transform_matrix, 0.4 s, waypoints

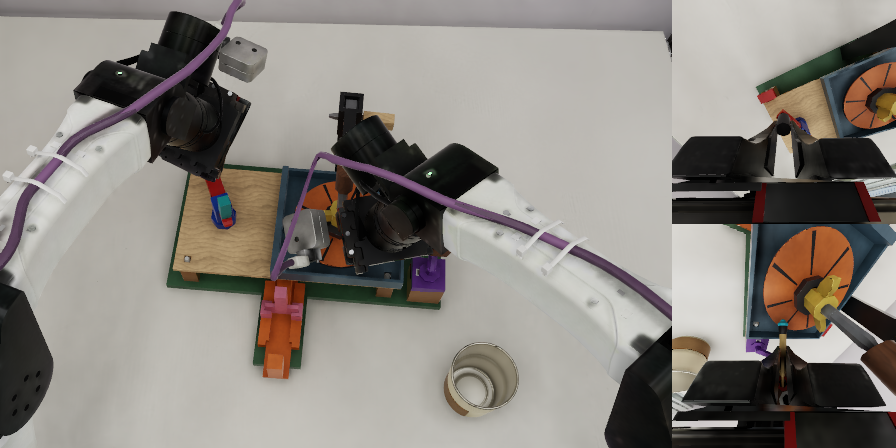R 346 -90 112, 27 13 -95, 94 20 29, 9. L 434 142 130, 45 -19 -88, -45 -89 -4, 21. Camera -12 22 863, 44 -4 -90, -1 -100 4
right matrix: -0.226 0.936 0.269 0.346 0.972 0.198 0.127 -0.090 0.065 0.290 -0.955 0.112; gripper: 0.009
left matrix: 0.772 -0.453 0.445 0.434 -0.414 -0.891 -0.188 0.142 0.482 -0.039 -0.875 0.130; gripper: 0.021

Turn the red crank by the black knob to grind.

right matrix: -0.223 0.937 0.268 0.346 0.973 0.197 0.119 -0.090 0.059 0.288 -0.956 0.112; gripper: 0.000
left matrix: 0.750 -0.495 0.439 0.391 -0.430 -0.869 -0.245 0.084 0.503 -0.004 -0.864 0.128; gripper: 0.001
